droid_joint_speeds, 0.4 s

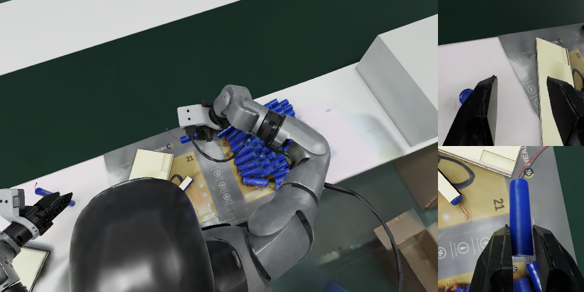R joints -53 -52 39 -4 16 45 60, 305 -101 103, 13 49 -86, 98 -19 4, 18. L joints -4 53 28 -4 -34 57 -58, 269 252 115, 61 -60 -52, -43 -80 42, 43. Camera 8 -55 764, 35 -12 -93, -36 -93 -2

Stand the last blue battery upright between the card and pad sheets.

[0.22, 0.26, -0.28, -0.12, 0.16, -0.10, -0.30, 1.00, -0.29, -0.23, -0.07, 0.03, -0.25, 0.32, 0.04, 0.42]
